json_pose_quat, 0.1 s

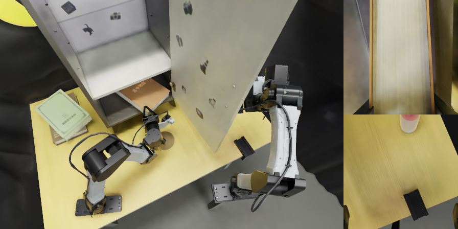R 272 -356 303, 45 0 -89, -3 -100 -2, 98. L 370 66 168, 97 26 4, 1 12 -99, 40. Camera -122 -19 971, 50 -3 -87, -10 -100 -2
{"right": {"position": [0.272, -0.356, 0.303], "rotation": [0.006, -0.972, 0.015, -0.233], "gripper": 0.098}, "left": {"position": [0.370, 0.066, 0.168], "rotation": [0.597, -0.523, 0.454, -0.406], "gripper": 0.040}}

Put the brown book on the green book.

{"left": {"position": [0.368, 0.067, 0.189], "rotation": [0.587, -0.532, 0.423, -0.440], "gripper": 0.029}}
